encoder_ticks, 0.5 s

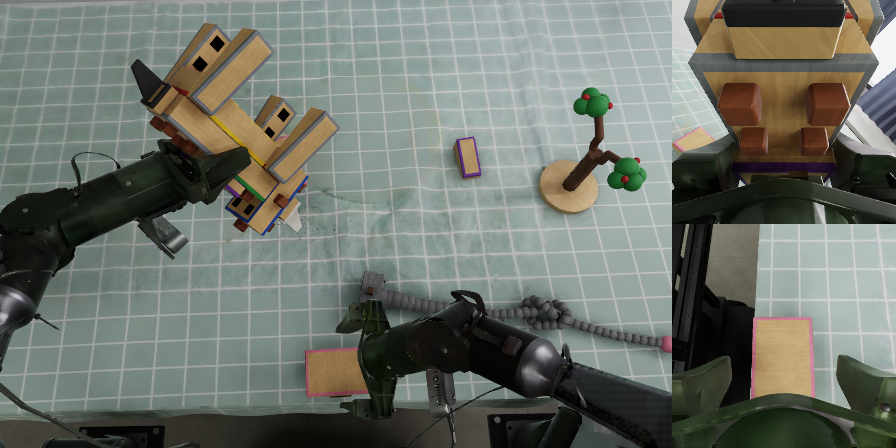R joints 54 77 -36 34 34 117, 112 -33 81, -1 50 -87, 100 2 0, 92. L joints -2 78 -51 -90 53 -108, 340 109 269, 55 -80 -24, -59 -58 56, 63. Camera 3 -12 856, 38 -1 -93, -3 -100 0
2658,2921,1636,2439,2437,3374,92,2021,2933,1471,1021,2647,816,63

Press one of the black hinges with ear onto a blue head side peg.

2676,2984,1675,2541,2351,3269,92,2021,2933,1472,1020,2647,816,22
